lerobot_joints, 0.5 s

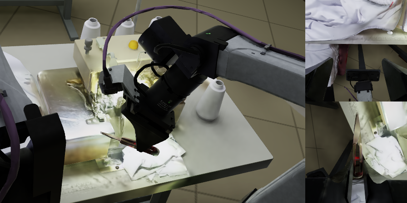R joints 25 77 63 -58 -21 -37, 217 -65 144, 11 45 -89, 91 -40 -9, 17. L joints 11 85 110 -87 5 9, 273 254 317, 48 0 -88, 0 -100 1, 87. Camera -223 226 714, 63 -42 -66, -37 -90 22
{"right_j1.pos": 24.9, "right_j2.pos": 76.9, "right_j3.pos": 62.5, "right_j4.pos": -57.9, "right_j5.pos": -21.0, "right_j6.pos": -37.0, "right_grip.pos": 20, "left_j1.pos": 11.1, "left_j2.pos": 85.3, "left_j3.pos": 110.4, "left_j4.pos": -87.3, "left_j5.pos": 5.3, "left_j6.pos": 9.4, "left_grip.pos": 100}

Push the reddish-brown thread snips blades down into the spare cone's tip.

{"right_j1.pos": 8.3, "right_j2.pos": 73.1, "right_j3.pos": 61.9, "right_j4.pos": -68.6, "right_j5.pos": -33.2, "right_j6.pos": -27.3, "right_grip.pos": 0, "left_j1.pos": 11.1, "left_j2.pos": 85.3, "left_j3.pos": 110.4, "left_j4.pos": -87.3, "left_j5.pos": 5.3, "left_j6.pos": 9.4, "left_grip.pos": 100}
